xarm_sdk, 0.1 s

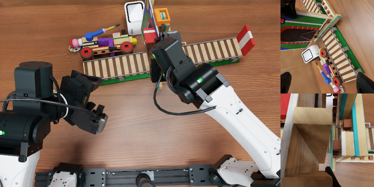R 332 -44 270, 63 18 -75, 15 -98 -11, 16. L 217 140 336, 47 -54 -70, -62 36 -70, 72. Camera 22 33 910, 31 -2 -95, -3 -100 1
right.set_servo_cartesian([331.9, -44.1, 270.3, -172.0, -40.6, 3.3])
right.set_gripper_position(128)
left.set_servo_cartesian([217.2, 140.4, 336.1, -135.1, -9.4, -129.2])
left.set_gripper_position(589)

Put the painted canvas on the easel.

right.set_servo_cartesian([326.9, -51.0, 259.4, -171.1, -39.6, 3.2])
right.set_gripper_position(0)
left.set_servo_cartesian([217.2, 140.4, 336.0, -135.2, -9.4, -129.3])
left.set_gripper_position(596)
